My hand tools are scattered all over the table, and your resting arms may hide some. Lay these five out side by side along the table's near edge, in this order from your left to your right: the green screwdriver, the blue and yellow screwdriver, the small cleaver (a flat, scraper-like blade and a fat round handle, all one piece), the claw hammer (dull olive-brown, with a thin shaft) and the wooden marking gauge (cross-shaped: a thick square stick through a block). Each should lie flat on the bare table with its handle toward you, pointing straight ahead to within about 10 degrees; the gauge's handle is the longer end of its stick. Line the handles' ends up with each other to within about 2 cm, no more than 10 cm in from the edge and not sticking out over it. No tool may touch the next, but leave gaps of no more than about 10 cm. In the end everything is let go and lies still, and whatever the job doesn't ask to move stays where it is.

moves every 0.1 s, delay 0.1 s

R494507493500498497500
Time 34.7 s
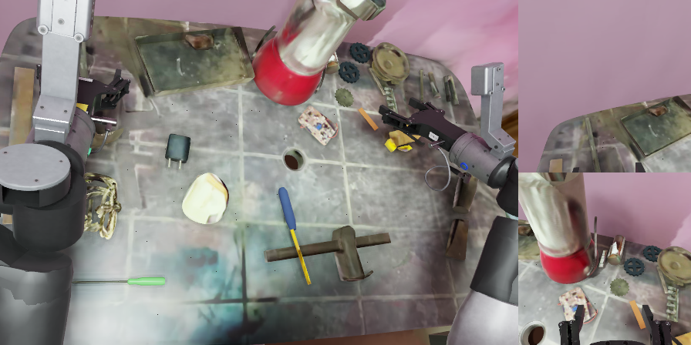C562 R615638345470558575593500538070e623629221 L481632332503555583600499497071e474628203

R488514487500497495500
R483519481498491488495
R482521480498486481495
R484518482498482477495
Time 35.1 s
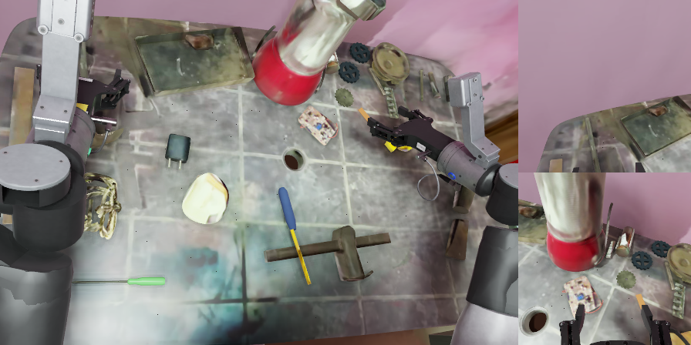C562 R610643341471563572588488545068e626628218 L481632332503555583600499497071e474628203

R485517482497479475500
R487513484497477474500
R488512485496476475500
R489510487496475476500
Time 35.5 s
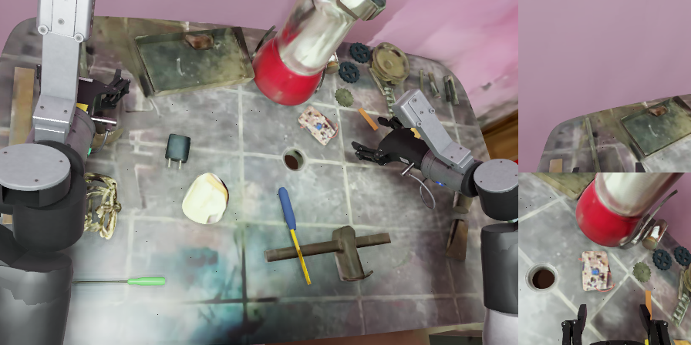C562 R604650333476577559558463573064e643619221 L481632332503555583600499497071e474628203

R489508488497475477500
R489508488496474478494
R489508488495473480494
R491507490495472481495
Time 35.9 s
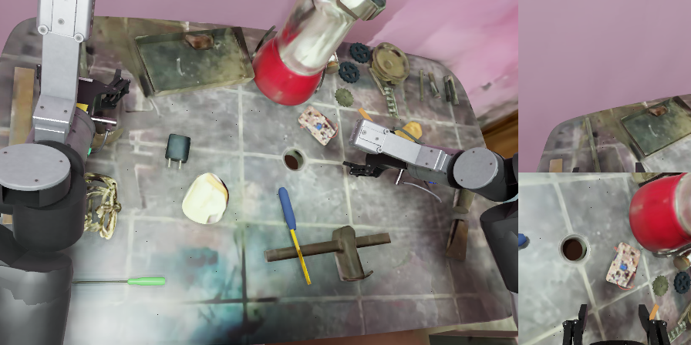C562 R599655327482588545514457589059e656608232 L481632332503555583600499497071e474628203

R491507489495472481500e515470538
R490505490495472483500e510472538
R492504490494471484500
R490504491494471486500
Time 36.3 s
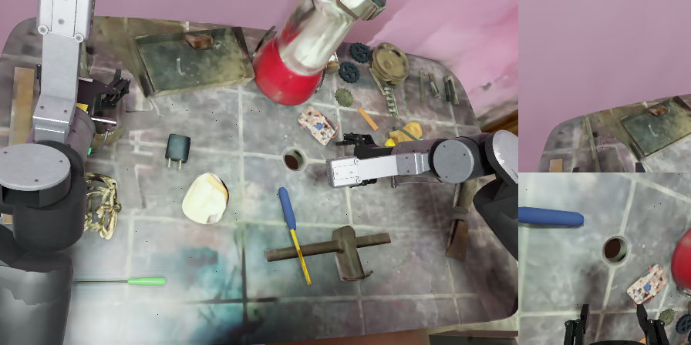C562 R595658321489595529465469589058e659598247 L481632332503555583600499497071e474628203

R487504490493471487500
R487503490492471488494e498461544
R492501492493470488494
R492499495493470490495
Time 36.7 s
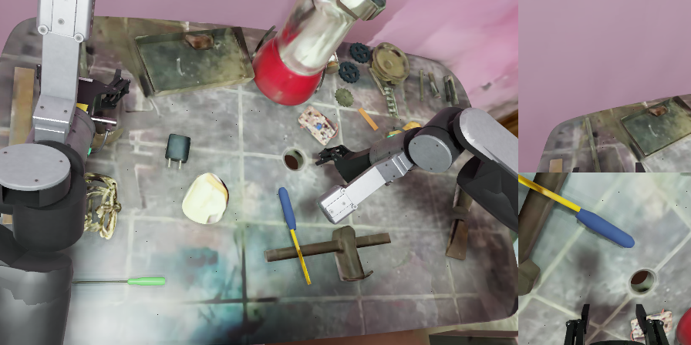C562 R589661314496599512427489567053e657588261 L481632332503555583600499497071e474628203

R489500492491470492500
R489500493491469493500
R488500492490469494500
R486499489490470496495
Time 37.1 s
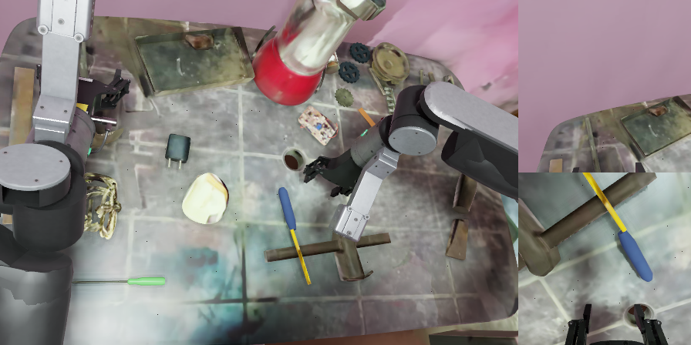C562 R584663308503600495404504528051e650577275 L481632332503555583600499497071e474628203

R485499488490471497495
R483500484490475498495e471482524
R480499482491478498500e471485521
R482499484495486499500
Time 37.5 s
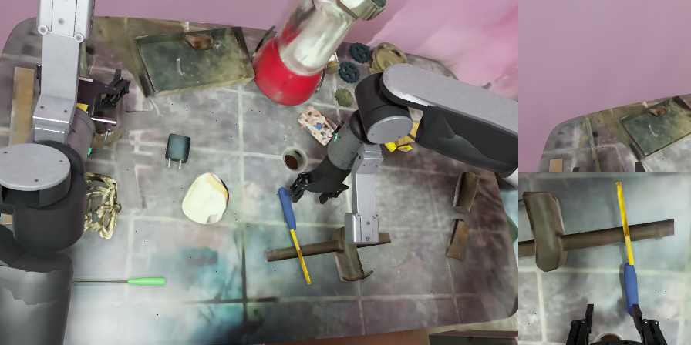C562 R576663301509598482401507490045e641571284 L481632332503555583600499497071e474628203

R484499486498493500500
R492500490499497500500e491492506
R497500496e494491504
hold
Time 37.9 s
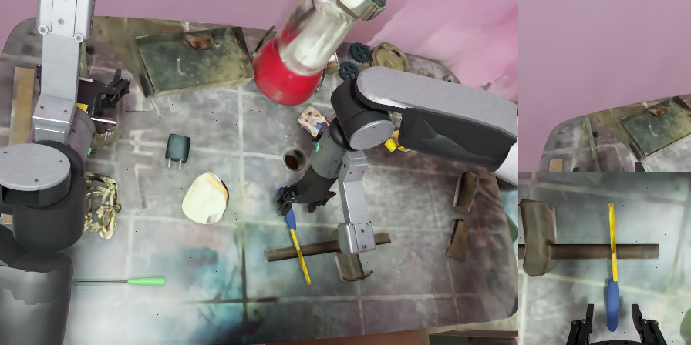C562 R573663297510598481402507483045e636569287 L481632332503555583600499497071e474628203

hold
hold
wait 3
R500509499 L503507492498500498500
R500519498 L507514485496499496500
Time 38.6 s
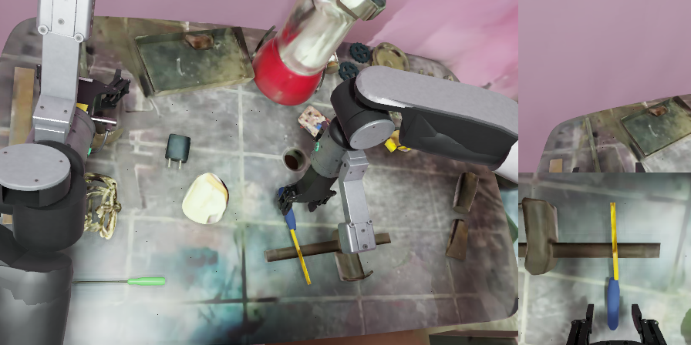C562 R572663298510598481402507483045e635569288 L482633331504556583600498497071e476628203

R502523496499501499486 L508518480491497492495
R502523496499501499486e489496505 L509518479487496488495
R501518498500500500485e488489507 L507513483488495487495e493499505
R503511502501499499492 L504509487489494489500
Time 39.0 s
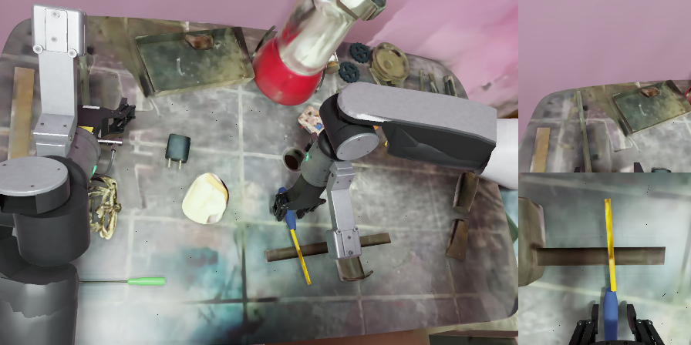C562 R572672296510597480401507484030e633570289 L486640323510567573598482503066e479629202

R502505503501500499470 L502512485487491488500
R501502501500500500474 L505515483486488486500e505502510
R500501499500500500483e493487504 L507516481486484485495
R501500499500500500483e491484505 L508515480486482485495
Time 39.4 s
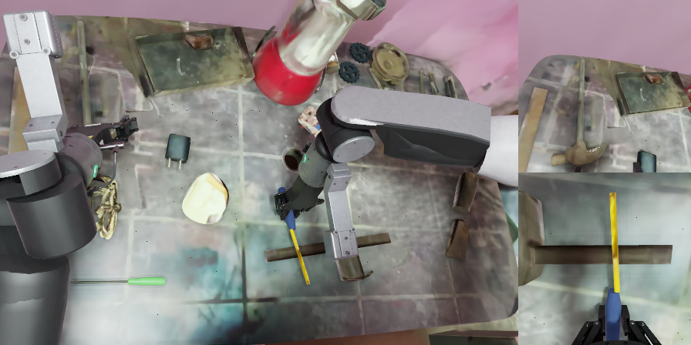C562 R572673297509598481401507485018e631567290 L487646315511579560591468525063e474628204

R502500500500499499483 L511513482488483486494e458489498
L507512483489484489500e406470497
R501491500 L503516477487484492500e403459502
R501482500e500481501 L504517475487482492500e428459508
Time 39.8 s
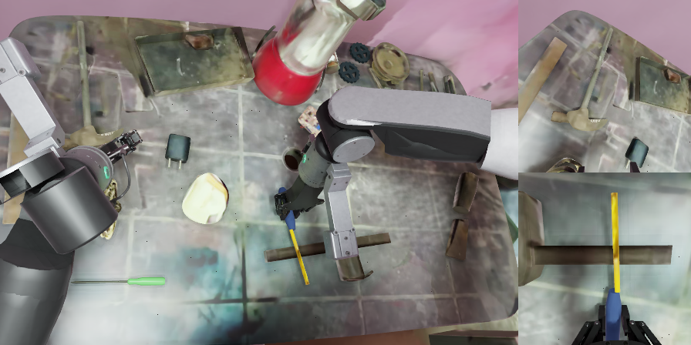C562 R573672296511597480402507484018e629562291 L492651308515586549572457554057e462623205

R500476501e500475500 L506515474488480493495
R501474503 L510514474488479492495
R500484502 L512513473488478492493e468471518
R501494501 L510512473488477493500e474473519
